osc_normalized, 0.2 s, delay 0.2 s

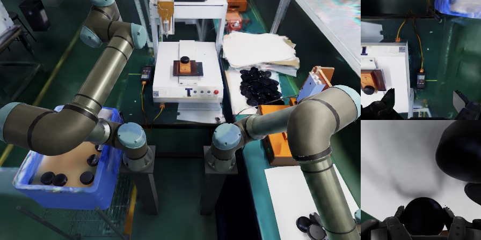R -275 -679 42, 69 -14 -71, 24 97 4, 61. L 377 271 436, 47 1 -88, 0 100 2, 88. Camera -562 -6 998, 64 0 -76, 1 -100 1

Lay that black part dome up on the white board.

[0.120, 0.099, 0.023, 0.464, 0.095, -0.262, 0.53, 0.000, 0.000, 0.000, 0.000, 0.000, 0.000, -1.00]
